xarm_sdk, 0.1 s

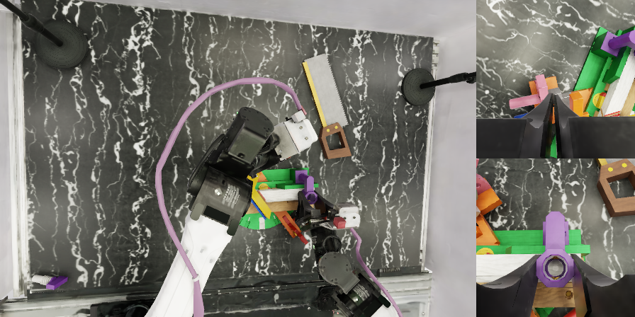R 329 -116 94, 89 4 -45, 4 -100 0, 32. L 445 12 149, 21 -72 -66, -88 -43 19, 0. Camera 458 179 723, -6 -18 -98, 2 -98 18
right.set_servo_cartesian([329.3, -115.9, 93.9, -180.0, -63.0, 2.5])
right.set_gripper_position(298)
left.set_servo_cartesian([444.6, 12.5, 148.8, 164.0, -46.5, -51.9])
left.set_gripper_position(0)

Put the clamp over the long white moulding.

right.set_gripper_position(196)
left.set_servo_cartesian([444.4, 12.3, 148.9, 163.8, -46.5, -51.9])
